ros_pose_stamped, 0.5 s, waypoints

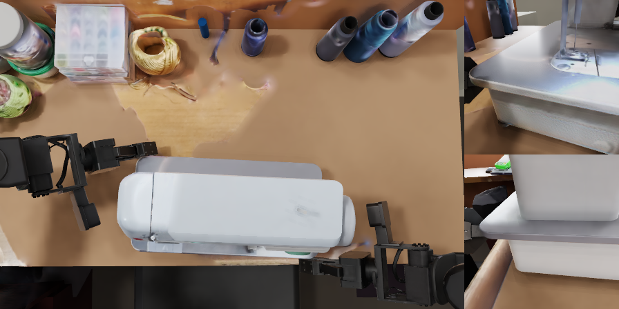R 135 -181 59, -4 82 -57, 0 -57 -82, 0. L 371 138 53, 19 -82 -53, -11 52 -85, 0. Camera 310 0 854, 6 -4 -100, -1 -100 4
right_pose: {position: {x: 0.1349, y: -0.1814, z: 0.0589}, orientation: {x: -0.886, y: -0.009, z: 0.019, w: 0.464}}
right_gripper: {position: 0.0000}
left_pose: {position: {x: 0.3710, y: 0.1380, z: 0.0534}, orientation: {x: -0.096, y: 0.870, z: -0.480, w: 0.056}}
left_gripper: {position: 0.0000}

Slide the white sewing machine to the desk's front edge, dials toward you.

right_pose: {position: {x: 0.1351, y: -0.1815, z: 0.0589}, orientation: {x: -0.886, y: -0.009, z: 0.018, w: 0.463}}
left_pose: {position: {x: 0.3324, y: 0.1297, z: 0.0494}, orientation: {x: -0.098, y: 0.869, z: -0.484, w: 0.029}}
